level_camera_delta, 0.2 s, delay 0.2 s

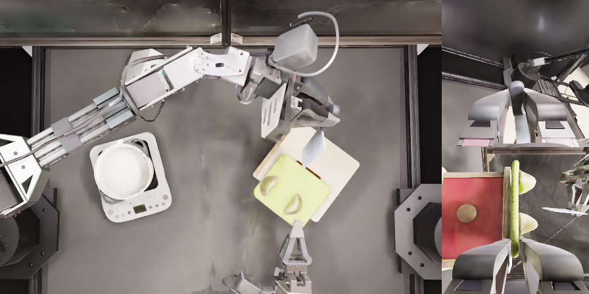R 140 696 -122, 0 0 100, 0 -100 0, 8. L 164 540 73, 92 24 -30, -16 -46 -87, 11. Camera 814, -1 100 4, 100 1 0

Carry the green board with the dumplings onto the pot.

R494480501500498500492 L488493490483477522489
